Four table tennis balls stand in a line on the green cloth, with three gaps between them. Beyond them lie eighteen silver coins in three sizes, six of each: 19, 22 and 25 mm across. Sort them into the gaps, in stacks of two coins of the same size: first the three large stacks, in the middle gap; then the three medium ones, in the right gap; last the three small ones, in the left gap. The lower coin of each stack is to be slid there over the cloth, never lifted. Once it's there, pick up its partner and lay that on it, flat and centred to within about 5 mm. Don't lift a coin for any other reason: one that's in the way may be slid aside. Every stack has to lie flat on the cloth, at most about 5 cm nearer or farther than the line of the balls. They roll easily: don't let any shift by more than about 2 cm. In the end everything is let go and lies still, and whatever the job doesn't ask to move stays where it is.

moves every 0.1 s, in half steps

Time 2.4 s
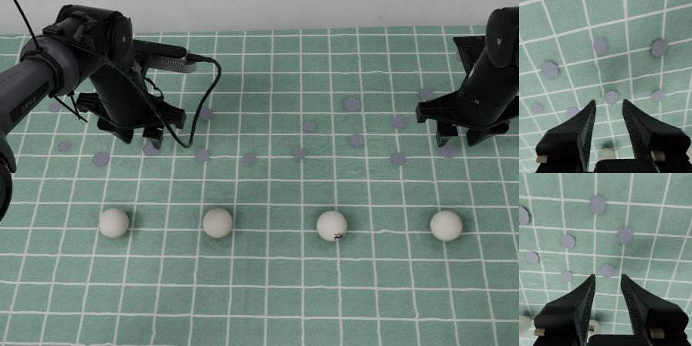C562 R563665352500600509600500500038 L452665350508600505596494473038

R499504499 L510498499
R501504499 L508498500
R501504499 L508498500
L508498500
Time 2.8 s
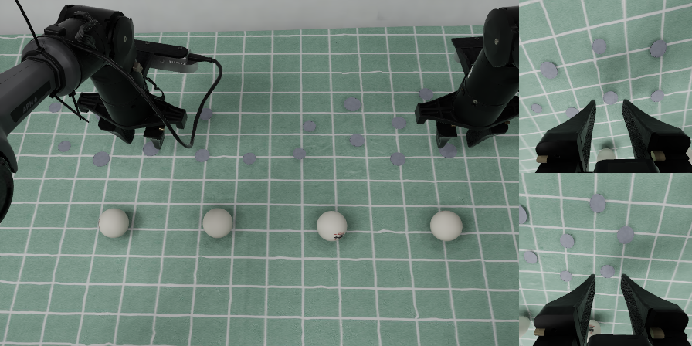C562 R563666352501600508600499500038 L452665350508600505596494473038

L507498499
L506498497
hold
hold
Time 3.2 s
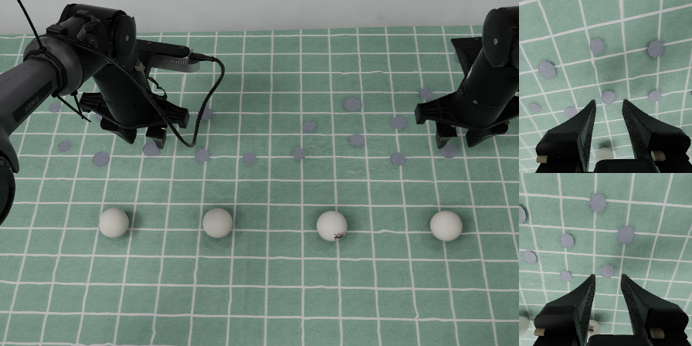C562 R563666352501600508600499500038 L453665349508600504596493473038

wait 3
L499512499
L499524499
L499534499
L497542497
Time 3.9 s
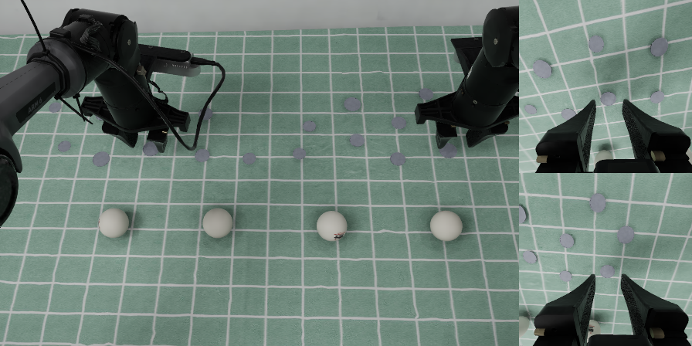C562 R563666352501600508600499500038 L453667349508600503596493473038

L497536497
L499528499
L499516499
L500510500
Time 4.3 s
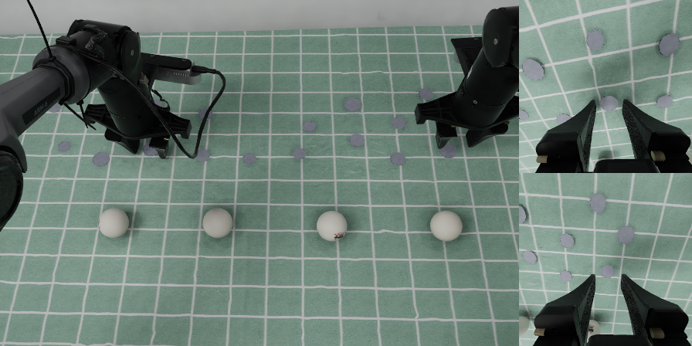C562 R563666352501600508600499500038 L453671349508600503596493474038

L499508501
L499508499
L499508499
L500508500
L500508500
L500508500
R499512501 L500508500500500500481
R497522500 L499508499500500500481
R497532500 L496508499500500500491
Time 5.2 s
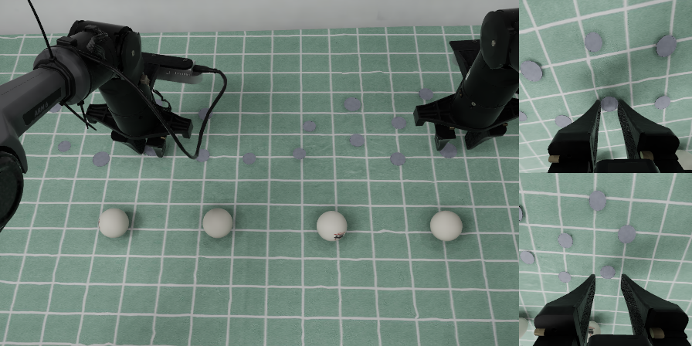C562 R563667351501600507600499500038 L453671349509600504596493474025

R499536499 L494508497499500501495
R500532497 L496506499499500501495
R500526497 L496506499499500501495
R500516497 L494508497499500501505
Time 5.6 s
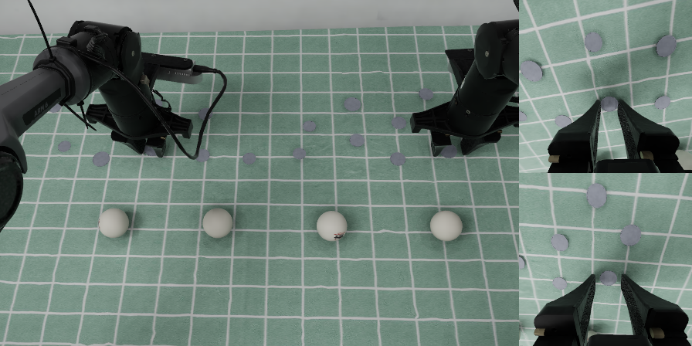C562 R562672352501600507600499500038 L453671349509600504596493474025

R500510497 L496506499
R500508497 L496506499
R500506497 L496506499
R500506497 L496506499
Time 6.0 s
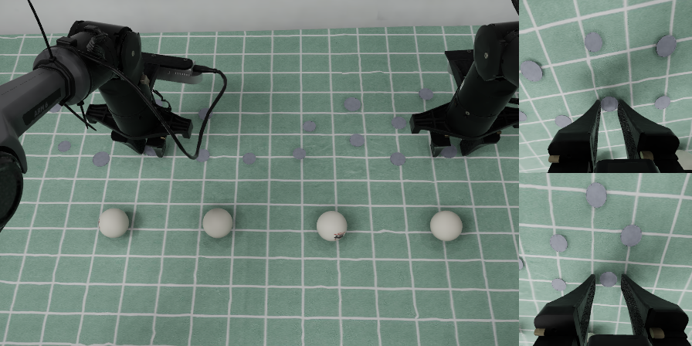C562 R562672352501600507600499500038 L453671349509600504596493474025

R500506497 L494506497
L496506499
L496506499
L502504493
L507500487499504501500
L523500472499506501500
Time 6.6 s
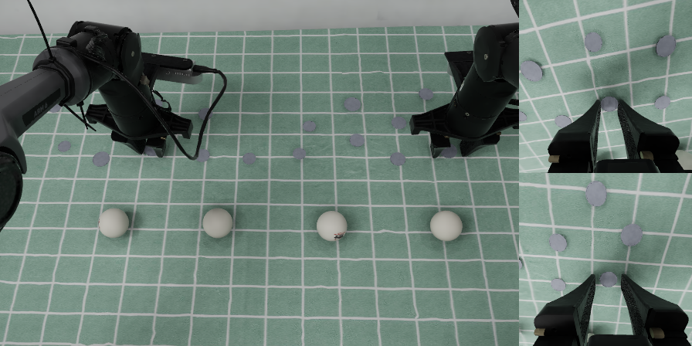C562 R562672351501600507600499500038 L454671349509600505596493473025

L539500460499510501500
L553500446497514500500
L560498441496514501500
L564496446497514503500
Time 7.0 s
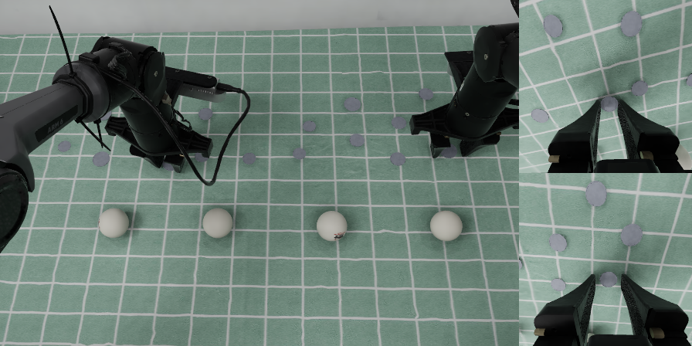C562 R562672351501600507600499500038 L462671342509600504594493466025

L567498449499512501500
L570504454499514501500
L570506460499514501500
L571500461499514501500
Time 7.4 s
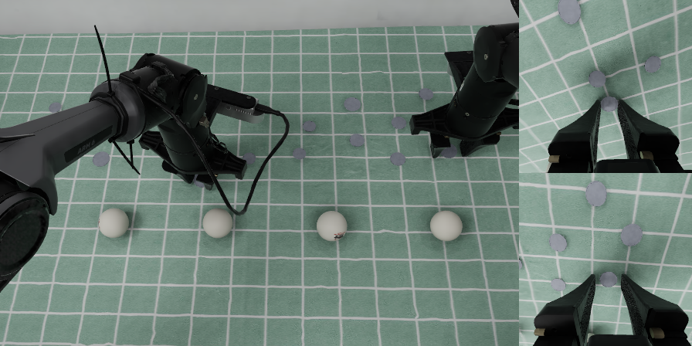C562 R562672351501600507600499500038 L474671335509600503591493458025

L571504461499514501500
L573508460499514501500
L571508461499514501500
L570512457497512503500
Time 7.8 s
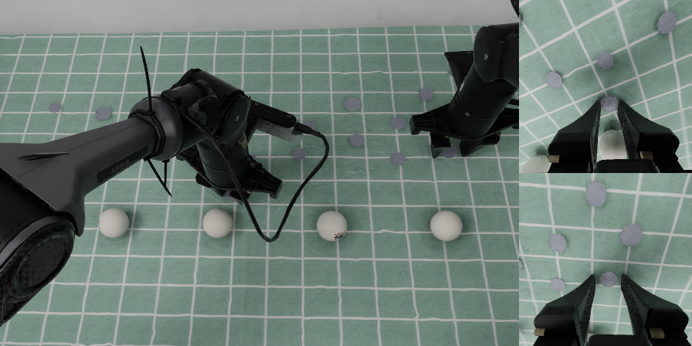C562 R562672351501600507600499500038 L484671330510599503587493452025

L567514451497512503500
L557520441497512503500
L550522434496514504500
L535526427496512504500
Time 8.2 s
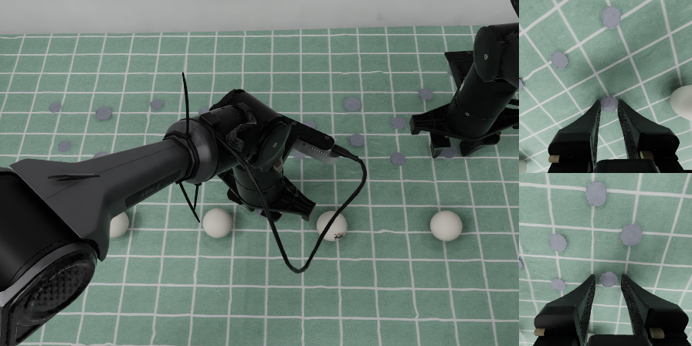C562 R562672351501600507600499500038 L495671323511599504583493444025

L519520425494510506500
L507514429494508506500
L498518435493508507500
L492512440493506507500
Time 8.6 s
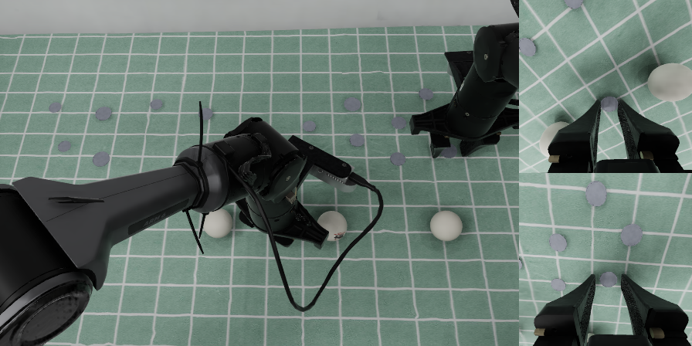C562 R562672351501600507600499500038 L499671315512599505580493440025

L489510449493504507500
L488514453491502508500
L489514460493502507500
L488512464493502507500
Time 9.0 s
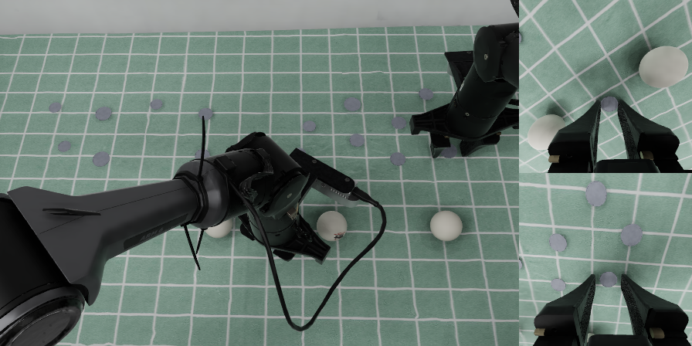C562 R562672351501600507600499500038 L499671311512599504579493438025

L488510464493502507500
L488512462493502507500
L488510464494502506500
L488508470494500506500
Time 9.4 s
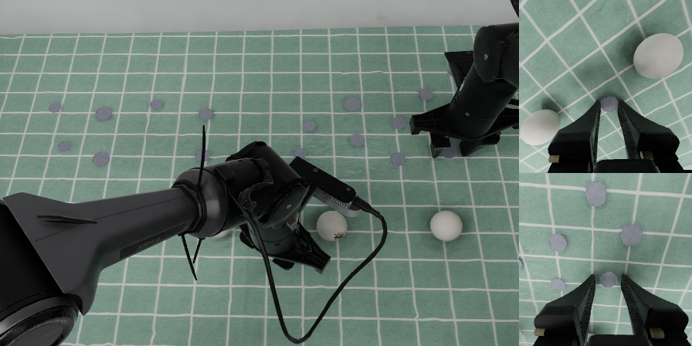C562 R562672351501600507600499500038 L499671308512599504578493437025

L488508476493500507500
L489510480493500507500
L490508481494500506500
L500500500500500500500
hold
hold
L497500497
L497500497
L497500497
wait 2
R500502500500500500479 L500500500500500500514
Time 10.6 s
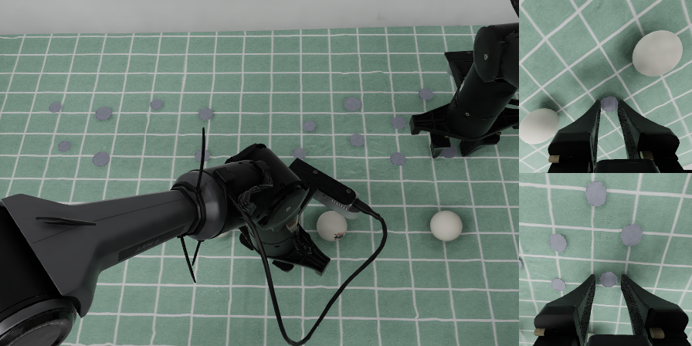C562 R562672351501600508600499501033 L499671308512599504577493437027

R500502500500500500479 L500500500500500500509
R503502497500500500490
R503502497497500500493 L497500503
R501502499497500500493
R500502497497500500493
L497488503
L497476503
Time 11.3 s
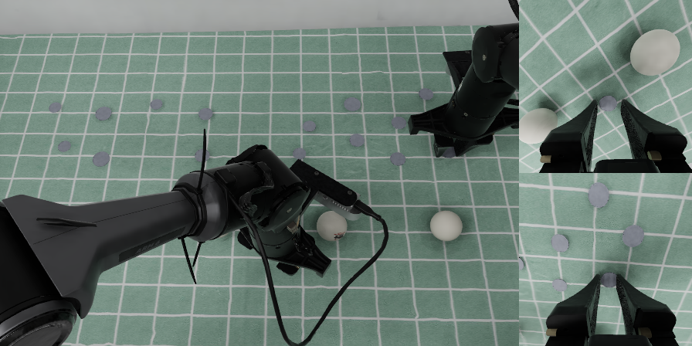C562 R562672352501600508600499501025 L499671307512599503577493437034

R500490497 L479448512501496501500
R500478500 L463422525501492501500
R480456488500496500490 L430410554504482499500
R462434481503492500490 L403412578504476496500
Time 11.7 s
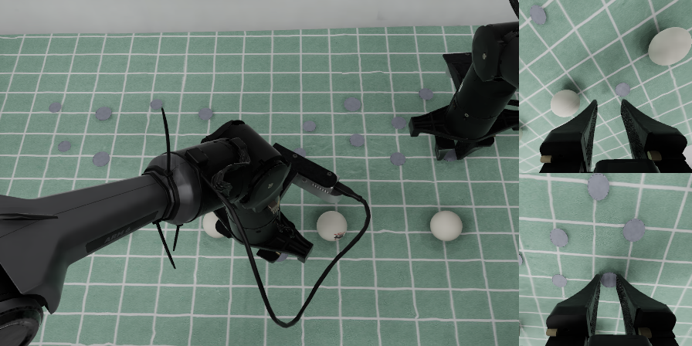C562 R561671350501600505600499502025 L490663310509600502582494443034

R426426464506484500490 L381430590504472496500
R396428445506478500490 L370446590504472499500
R375444429504474501490 L367462587503472497500
R370456423503472503490 L366472586503472497500
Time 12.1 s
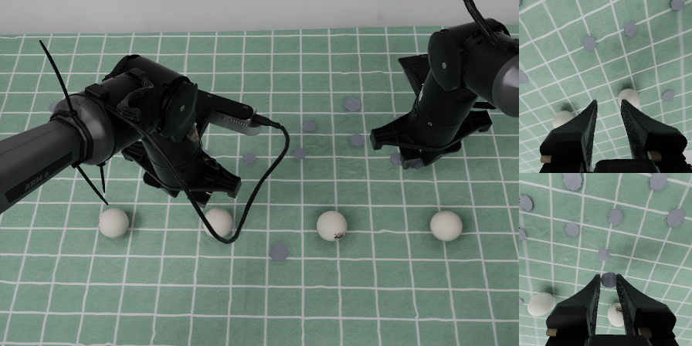C562 R543662340500600506599499515024 L468657325508600503591494459034

R371466422504472501490 L366484586503472497500
R370474420504472501490 L367490587503472497500
R368480422504472501490 L378504587504474499500
R368484422504472501490 L386516583504476499500
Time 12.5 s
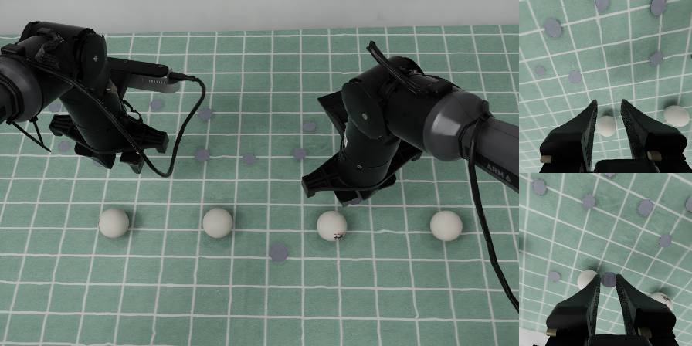C562 R520661326500600506595498533024 L446658337507600503597493476034

R378492429504474501490 L410526568504480499500
R386496435503476503490 L433532557506486497500
R407504451503482503490 L463526542507492499500
R423510464503486503490 L484518535510498499500
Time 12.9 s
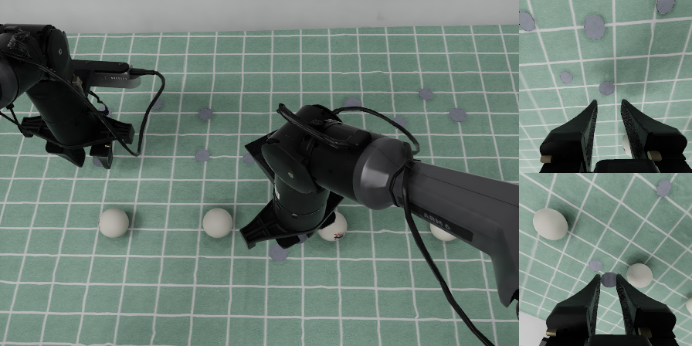C562 R504662315499600506589498545025 L435665341507600500599493485034

R449512479504492504490 L497502528510500499500
R468510492504496504490 L500492525510500499500
R479500504506498506490 L501488521509500497500
R487496507504500504490 L501488521509500497500
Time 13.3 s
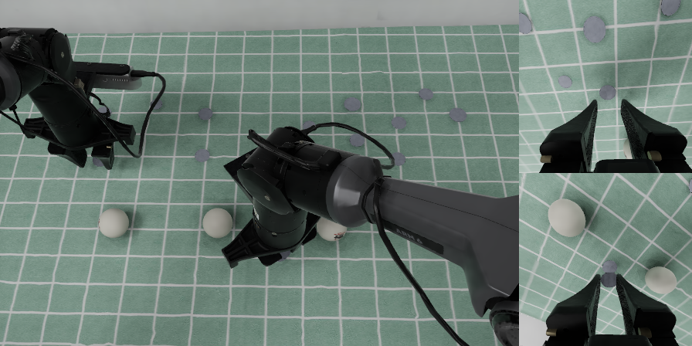C562 R498666311499600505587498549025 L435667342507600500599493485034

R490492507 L501486521510500499500
R493490507 L501486521510502499500
R493490507504500504490 L500488520508502500500
R493490507504500504490 L500488514
